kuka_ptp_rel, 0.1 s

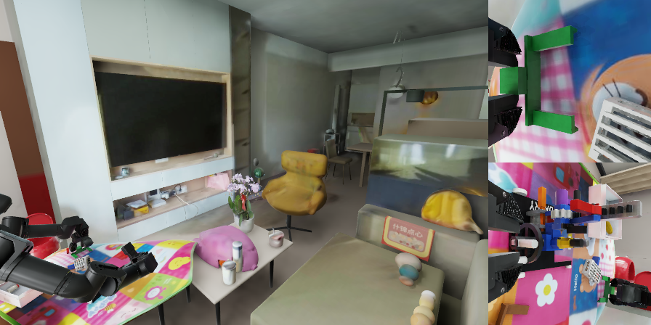R joints -45 -44 62 -63 -32 -17 72, 438 -134 115, -14 86 -49, 99 15 -2, 25. L joints -56 29 -66 -48 -54 18 -77, 560 424 43, 7 50 -87, -99 14 0, 32. Camera -243 -1218 1021, 89 39 -24, 41 -91 0

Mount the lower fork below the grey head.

L: PTP_REL {A1 -0.17, A2 1.05, A3 0.12, A4 -2.20, A5 -0.13, A6 0.25, A7 -1.54}
L: GRIP(0.0)
